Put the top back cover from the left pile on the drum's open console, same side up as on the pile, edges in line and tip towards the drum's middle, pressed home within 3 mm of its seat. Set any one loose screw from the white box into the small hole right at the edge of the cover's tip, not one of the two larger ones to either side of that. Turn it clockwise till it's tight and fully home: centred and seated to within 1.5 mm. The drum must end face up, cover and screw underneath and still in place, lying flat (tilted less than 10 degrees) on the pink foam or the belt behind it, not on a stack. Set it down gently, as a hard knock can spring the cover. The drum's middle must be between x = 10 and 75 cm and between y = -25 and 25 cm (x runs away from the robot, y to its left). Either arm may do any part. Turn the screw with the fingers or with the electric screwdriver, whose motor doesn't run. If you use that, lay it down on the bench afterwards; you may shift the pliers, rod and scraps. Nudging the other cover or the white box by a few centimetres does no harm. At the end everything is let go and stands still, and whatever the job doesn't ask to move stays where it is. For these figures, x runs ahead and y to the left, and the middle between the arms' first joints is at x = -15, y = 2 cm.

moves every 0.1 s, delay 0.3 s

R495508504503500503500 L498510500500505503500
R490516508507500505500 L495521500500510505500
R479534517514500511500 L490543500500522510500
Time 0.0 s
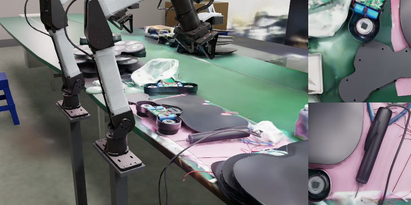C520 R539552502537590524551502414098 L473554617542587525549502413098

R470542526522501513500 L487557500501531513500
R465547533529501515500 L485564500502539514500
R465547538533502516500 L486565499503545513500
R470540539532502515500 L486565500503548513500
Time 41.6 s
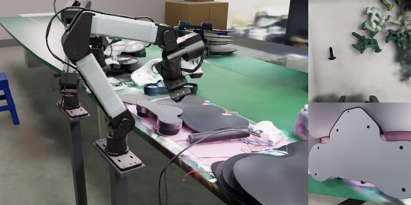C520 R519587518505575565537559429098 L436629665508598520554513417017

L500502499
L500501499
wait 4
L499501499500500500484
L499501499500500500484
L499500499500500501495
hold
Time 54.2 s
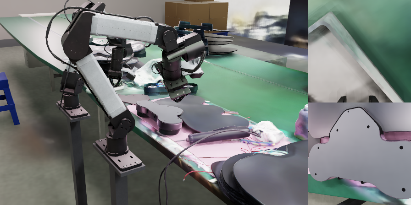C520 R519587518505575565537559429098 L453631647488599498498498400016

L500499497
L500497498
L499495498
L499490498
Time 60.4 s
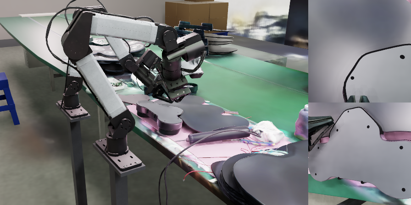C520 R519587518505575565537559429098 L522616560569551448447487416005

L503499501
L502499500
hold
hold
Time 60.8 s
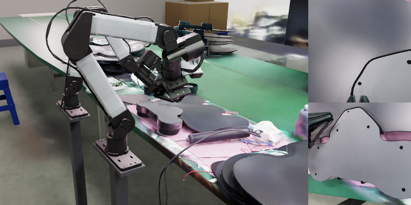C520 R519587518505575565537559429098 L523615561571549450448489415005

hold
L504501496
L507501493
L510501492500499499496
L512498494
L514495497500498498496
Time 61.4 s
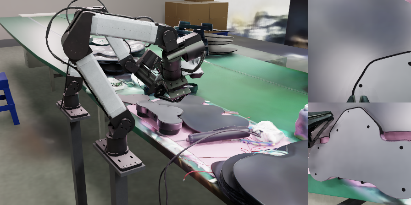C520 R519587518505575565537559429098 L524616560571549450447490416005

L515495498
L514495499
L511497499
L509498499
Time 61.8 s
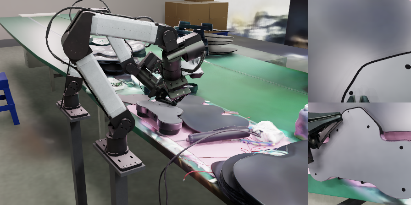C520 R519587518505575565537559429098 L525618557570550450447491416005

L508496500
L507495500
L506494501
L506494501
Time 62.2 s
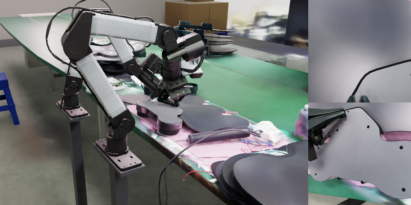C520 R519587518505575565537559429098 L527619556571550450447491416005

L505495501
L505495501
L504496501
L503497500
L502499500
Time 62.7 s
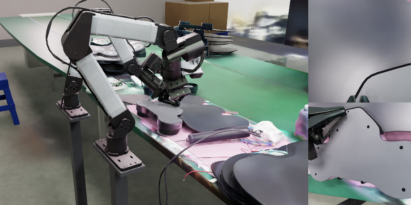C520 R519587518505575565537559429098 L528618556571550450447491416005

hold
hold
hold
hold
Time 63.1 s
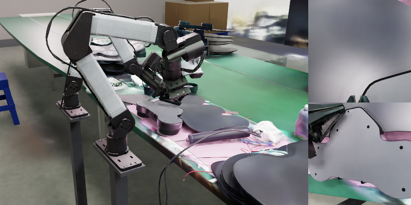C520 R519587518505575565537559429098 L529617557572549451448491415005

hold
L499501500
L499502499
L499504499
L498505500
L498506500
L497506500
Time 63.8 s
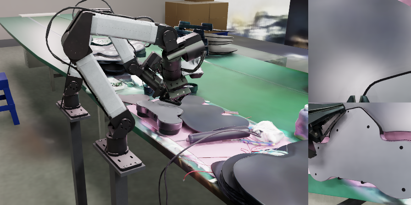C520 R519587518505576565537559429098 L529617557572549451448491415005

L497507500
L496507500
L496507500
L495507500
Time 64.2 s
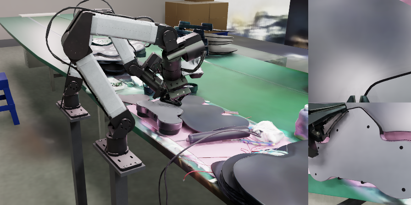C520 R519587518505576565537559429098 L530618556572548451448491415005

L495507500
L495507500
L494506500
L494506500
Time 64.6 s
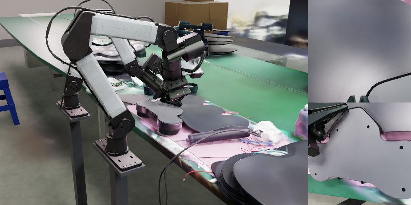C520 R519587518505576565537559429098 L530618556572548451448492415005

L494506500
L494506500
L494506500
L496504500
L498502500
hold
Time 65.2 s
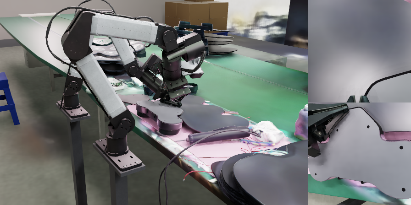C520 R519587518505576565537559429098 L529619556572548451448491415005

hold
L500501500500500501526
L500501500500500501526
L500501500500500501519
L500500500
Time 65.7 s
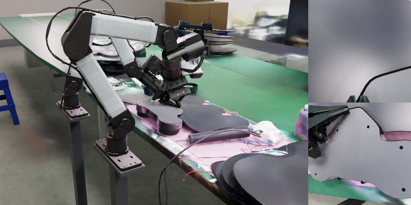C520 R519587518505576565537559429098 L529620556572549451448491415008

L495492503
L490484507
L482470512
L475457515
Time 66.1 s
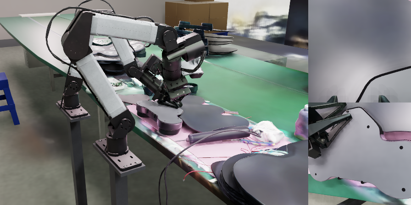C520 R519587518505576565537559429098 L529620556572549451448491415029

R501501503498492498491 L467442522
R502502507496484497491 L459435524500503498500
R504503515492465495473 L450437527499504499505
R503502521489449492477 L445442529498505501505
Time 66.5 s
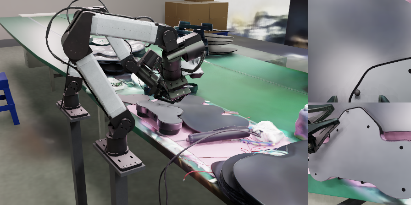C520 R519587518505576565538559429096 L524613560572550453450490414029

R502504524486437489466 L445450535498505501515
R498507521484431488477 L447451539498506499513
R495511519484428486474 L447456543499507497524
R495514518485426486485 L447459543499508495518
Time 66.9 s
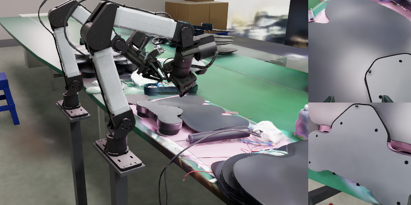C520 R524588527484581557566551446057 L511592576576549457454493411040

R497520519488426484490 L447461541498509493526
R500524521490426482500 L448464540497509493518
R503528522492426481500 L453469533495509493522
R507528525494425480500 L457468526495509492514
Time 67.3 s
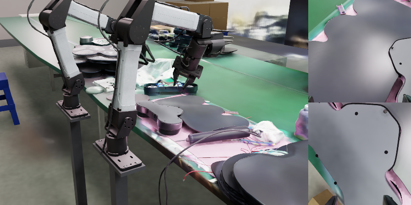C520 R526591538469589533593535492032 L499582595578549461457496410067

R510528524495429481500 L467469511495509492512
R511527522495433482500 L476471502495507492506
R511529514495445485500 L486475491495506492500
R512531511497456487500 L492478488494503493500
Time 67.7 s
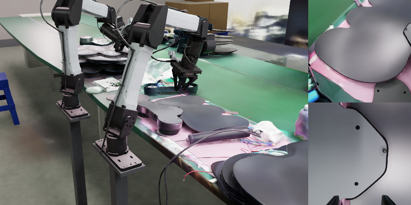C520 R527599552475596509581515557030 L486576615579548461456499410094

R510531504497469491500 L497481489494502494500
R508531499497479494500 L498482492494500495500
R503526495495487497500 L499483494494499495500
R501520494495491498500 L500483495494499495500
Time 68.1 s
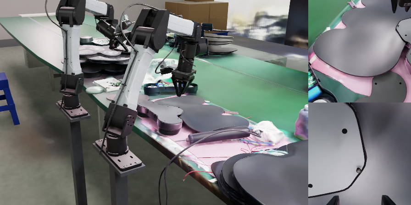C520 R528606559488599499543506590030 L482574616577546456450501413098

R500514495495494499500 L500485496494498496500
R498512494495496500500 L500490496495499498500
R497511493494497500500 L499495496495499500500
R496511492494497500500 L499498497
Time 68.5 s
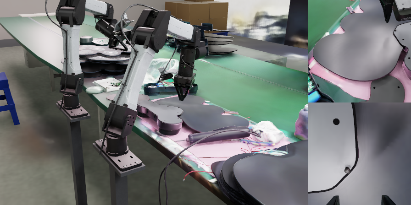C520 R530610559492600500533503595030 L481571615578543455450501414098

R496510493494498501500
R497508494496498501500
R499504496
R499500497
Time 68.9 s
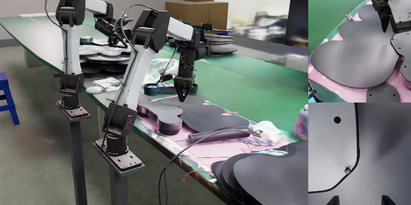C520 R530612559493600497530505595030 L481569614579540454451498413098

R499498498
R499498498
R499498498
R499498499
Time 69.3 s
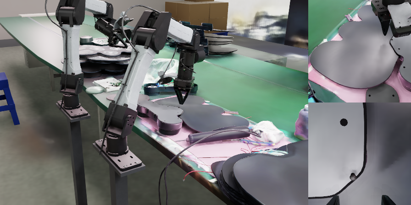C520 R530613558493600495529507595030 L481569614579540454451498413098

R499498499
R499498499
R499499498
R499499499
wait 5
R498501500
R495502499
R492504499
R492504501
R495499505503501498500
R499498508504501497500
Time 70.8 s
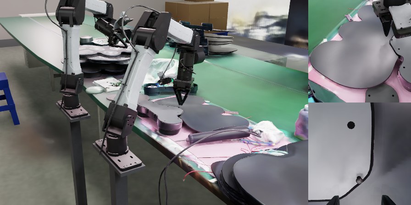C520 R529614557491599493529509595030 L481569614579540454451497413098

R502498510506501496500
R503499510506501496500
R503499509506502496500
R504497511506502496500
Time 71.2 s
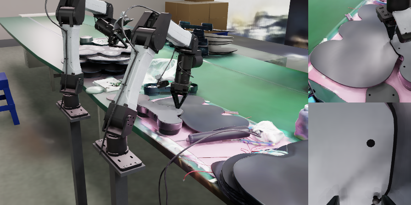C520 R526617555489599490528513595030 L481569614579540454451498413098

R504496510506501496500
R504497510506501496500
R504497510506501496500
R504497510505501496500
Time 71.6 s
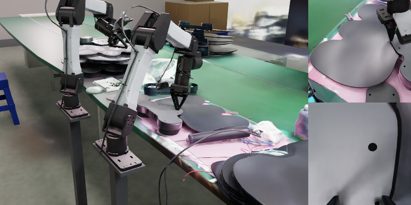C520 R526618555489599490528513595030 L481569614579540454451498413098

R504497510505501497500
R504497510505501497500
R504497510505501497500
R503497509504501497500
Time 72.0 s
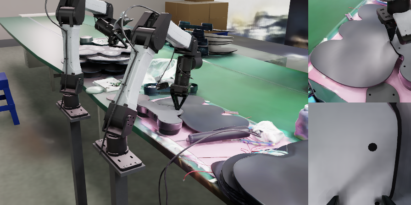C520 R526618555489599490528513595030 L481569614579540454451498413098

R501496506503501498500
R500496502
R500497499
R499498498
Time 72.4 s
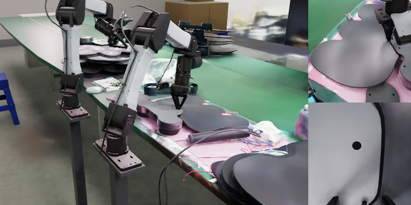C520 R527619557492599493528509595030 L481569614579540454451498413098

R499499498
R499500498
R499500498
R499500498
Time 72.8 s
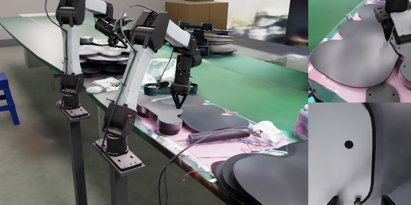C520 R527618558493600495529507595030 L481569614579540454451498413098

R499500498
R499500498
R499500498
R499500498
R499500498
R499500498
R499500498
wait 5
R501501500500500500470
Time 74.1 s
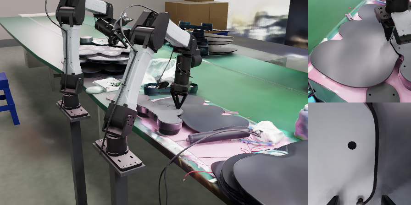C520 R527618557493600494529508595030 L481569614579540454451498413098

R503503500500500500470
R503505499500500500488
R502505500
R501505501
R501507501
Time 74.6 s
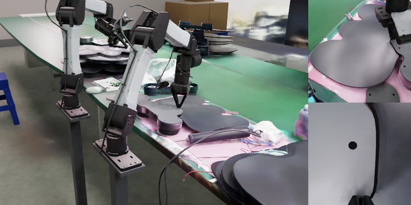C520 R527618557493600494529508595004 L481569614579540454451498413098

R501509500499515500496
R501510500498531499496
R501510500496545498496
R500510500496553498496
R501510500495556498496
R501510500495558498496
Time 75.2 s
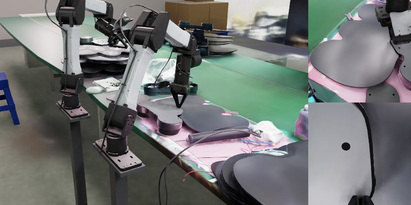C520 R527618557493600494543508590004 L481569614579540454451498413098

R501509500495558498496
R501510499494559498496
R501511499494559498496
R500511499494559498496
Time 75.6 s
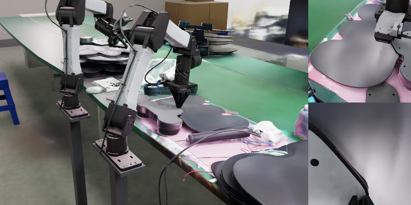C520 R527618558492600495586510551004 L481569614579540454451498413098

R500511499494561499496
R500511498494561499496
R500511498494561499496
R500510498494560499496
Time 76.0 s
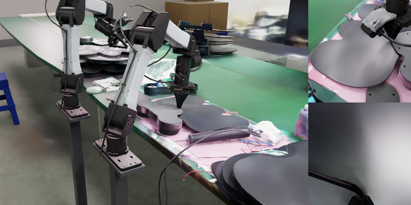C520 R528619558491600495599509506004 L481569614579540454451498413098

R500510498494561499496
R499511498493561499496
R499513498493561499496
R499513498493561499496
